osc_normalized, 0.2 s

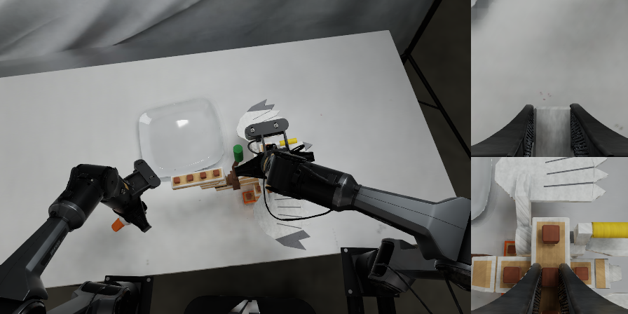R 252 -86 177, 48 0 -88, 6 -100 3, 13. L 199 247 93, 1 0 -100, -82 -57 0, 26. Camera -20 -13 840, 40 1 -92, -11 -99 -6

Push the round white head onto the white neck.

[0.022, -0.005, -0.002, -0.006, -0.008, 0.148, 1.00, 0.017, -0.106, 0.113, -0.132, -0.056, -0.092, 1.00]
